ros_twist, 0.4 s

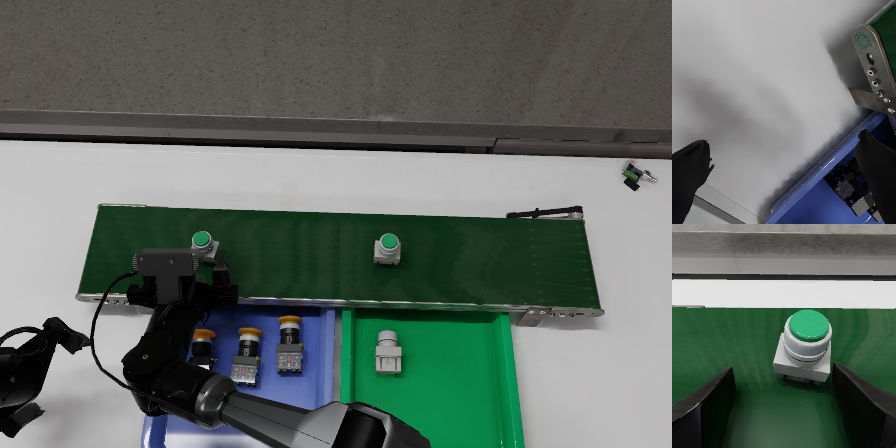R 381 181 88, 89 -1 -46, 0 -100 4, 66. L 216 334 93, 31 -19 -93, 75 -56 36, 99. Camera 17 -7 871, 48 -1 -88, 1 -100 2

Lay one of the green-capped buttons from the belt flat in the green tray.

right_twist: {linear: {x: 0.012, y: -0.007, z: 0.009}, angular: {x: 0.02, y: 0.00, z: -0.02}}
right_gripper: {position: 0.066}
left_twist: {linear: {x: 0.000, y: 0.000, z: 0.000}, angular: {x: 0.00, y: 0.00, z: 0.00}}
left_gripper: {position: 0.100}
